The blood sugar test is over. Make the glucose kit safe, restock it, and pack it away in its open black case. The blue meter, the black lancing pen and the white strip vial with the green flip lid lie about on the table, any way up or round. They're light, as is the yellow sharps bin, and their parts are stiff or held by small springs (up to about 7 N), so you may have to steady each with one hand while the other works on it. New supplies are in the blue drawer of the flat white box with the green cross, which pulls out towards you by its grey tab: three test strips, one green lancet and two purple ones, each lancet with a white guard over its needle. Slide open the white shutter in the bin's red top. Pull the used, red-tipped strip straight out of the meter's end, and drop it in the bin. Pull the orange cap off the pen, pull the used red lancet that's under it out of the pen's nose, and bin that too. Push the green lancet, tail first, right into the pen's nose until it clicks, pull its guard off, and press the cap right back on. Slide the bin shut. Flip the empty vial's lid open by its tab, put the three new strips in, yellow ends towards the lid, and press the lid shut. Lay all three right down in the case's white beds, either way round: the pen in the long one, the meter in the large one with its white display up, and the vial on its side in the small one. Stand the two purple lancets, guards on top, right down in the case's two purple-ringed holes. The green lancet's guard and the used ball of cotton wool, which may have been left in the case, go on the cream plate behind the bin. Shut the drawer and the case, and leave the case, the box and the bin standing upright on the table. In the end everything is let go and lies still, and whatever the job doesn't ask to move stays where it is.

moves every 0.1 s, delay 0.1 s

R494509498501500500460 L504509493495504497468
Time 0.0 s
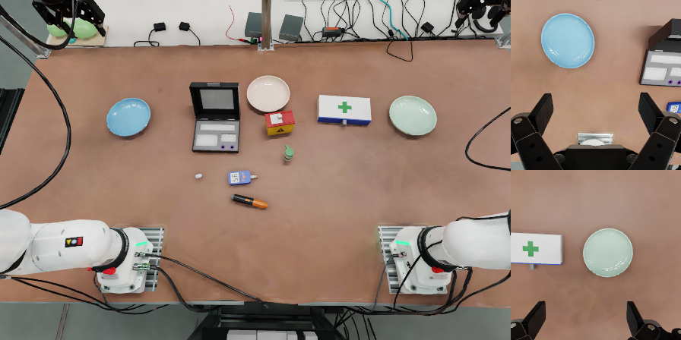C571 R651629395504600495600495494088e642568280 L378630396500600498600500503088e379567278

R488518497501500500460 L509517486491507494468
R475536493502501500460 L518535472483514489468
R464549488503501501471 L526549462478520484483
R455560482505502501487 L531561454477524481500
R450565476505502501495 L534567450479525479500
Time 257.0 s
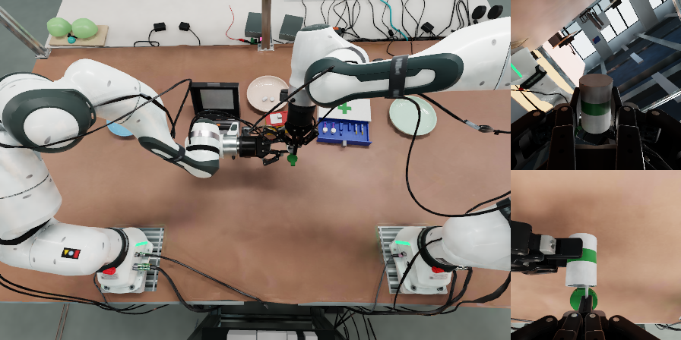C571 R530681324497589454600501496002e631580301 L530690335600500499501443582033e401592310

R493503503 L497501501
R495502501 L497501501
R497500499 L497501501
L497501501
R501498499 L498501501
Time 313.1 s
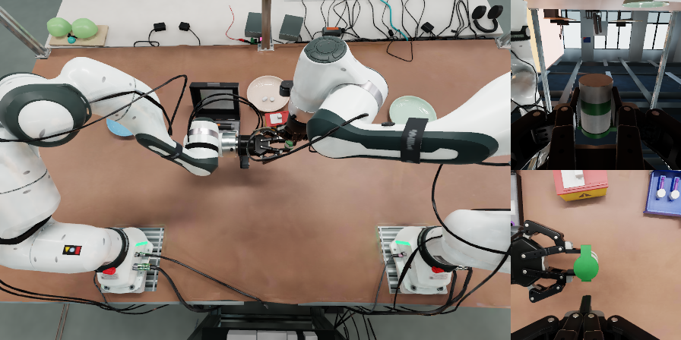C571 R528671328499600498600501498000e625566266 L528691336600502499501502600033e397593312

R497500499
R497499500
R498498500
R498498501
R499498501
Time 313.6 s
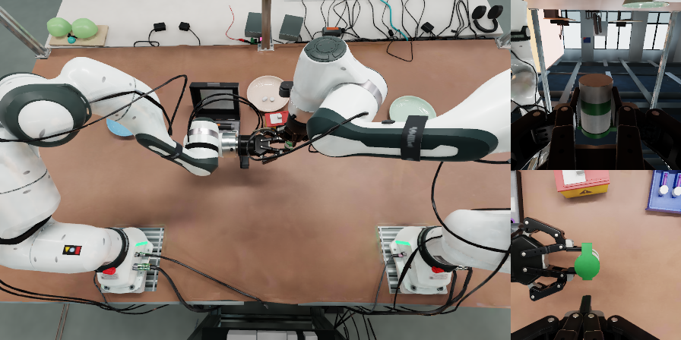C571 R528671327498600497600502498000e625566267 L528691336600502499501502600033e397593312

R499498501
hold
hold
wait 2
L492503504500500505490
L484506508501500511490
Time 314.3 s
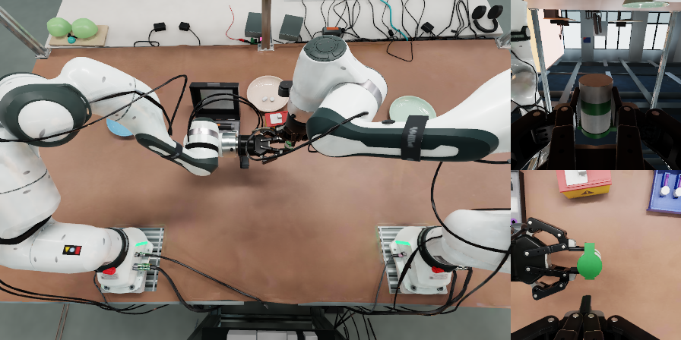C571 R527671327498600498600502498000e625566267 L528693337600504499501502600033e397591311

R497508504502496502540 L468511515501501521490
R493516506504491504540 L454512520501501529490
R487532510507481507540 L440512524502502537490
R483546511509473508536 L430511527502502541490
R477559512511466510523 L424512527502502544490
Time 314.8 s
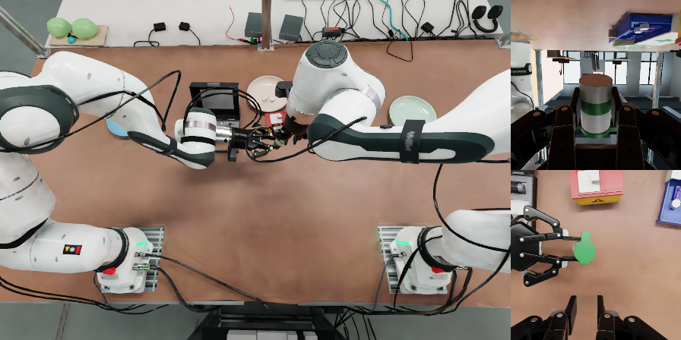C571 R523677332491599508598508516044e626568274 L512702347590543499501501600033e397585304

R472567511512461511511 L422515525502502544490
R468571510513459511500 L426517522502502543490
R476554503508470508500 L445513513502501531490
R475553502509471507500 L449514511502501529490
R483533502507480504500 L459511506501501523490
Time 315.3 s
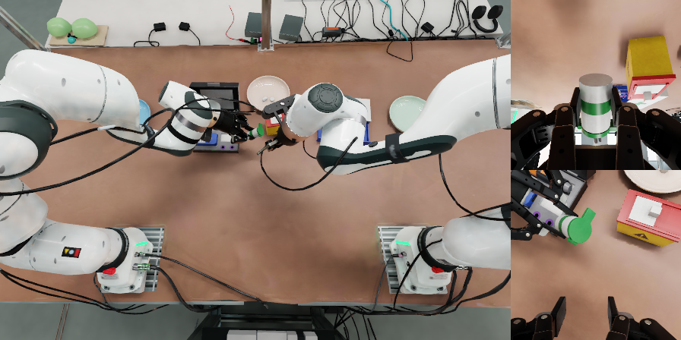C571 R514698337475595516582512556050e625574290 L491708356562578498503500600033e398577295

R481534505511477504500 L453513509501501527490
R486522503508484503500 L460508507501501522490
R481529507512480504500 L452510511501500527490
R485522505508485503500 L460506506501500522490
R484526505509485503500 L453509509500500526490
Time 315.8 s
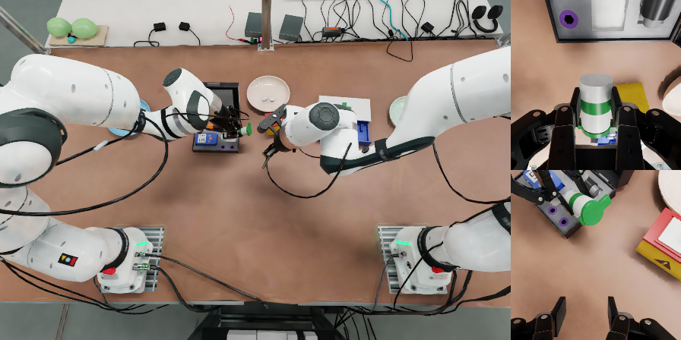C571 R510707339467592522567507574050e620581298 L478714362537593500504498600033e402577292

R483528504509485503500 L449512511499501528490
R483525504509487503500 L456519510499501524490
R485523502507489502500 L467526509499500518490
R488515500504493502500 L480528505499500511490
R491508499502496502500 L487529502498500508490
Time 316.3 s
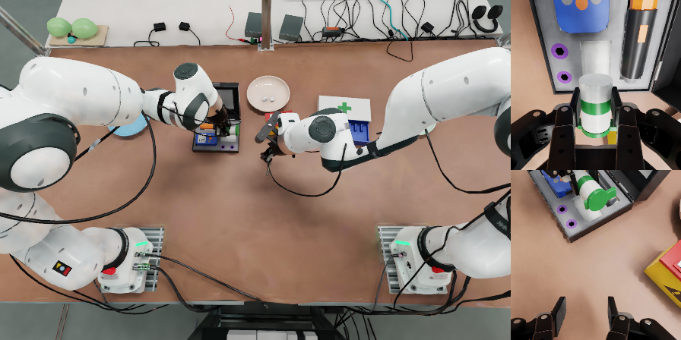C571 R506714341462589525555500584050e615585301 L467721365516599500505499600033e406579292

R495503499 L490521503499500506490
R497502498 L492512505500500504490
R498502498 L492505505500499504490
R498503497 L492501505501499504490
R499503497 L492501504501499504490
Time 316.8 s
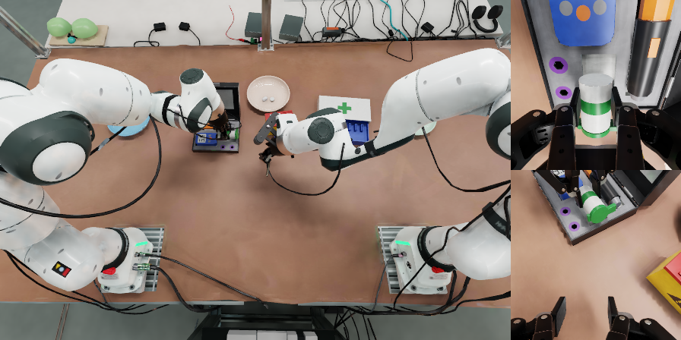C571 R505714341461588525554500584050e614586302 L467725365515599499505500600033e408581294

R499503498 L491501503500500504490
R499502499 L493501502
L495501501
L497501499
L499501499
